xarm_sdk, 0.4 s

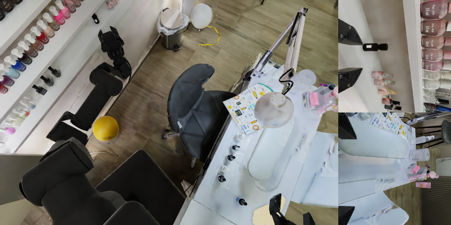R 485 -331 210, 80 22 -56, 27 -96 0, 108. L 376 725 189, 26 94 -20, 96 -27 0, 43. Camera 223 78 977, 15 19 -97, 77 -64 0
right.set_servo_cartesian([484.6, -330.5, 210.4, 179.9, -56.0, 15.8])
right.set_gripper_position(850)
left.set_servo_cartesian([376.1, 725.3, 189.1, 179.9, -78.4, 74.5])
left.set_gripper_position(342)

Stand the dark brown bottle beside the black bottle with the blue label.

left.set_servo_cartesian([368.7, 752.2, 189.6, 180.3, -78.4, 76.1])
left.set_gripper_position(345)
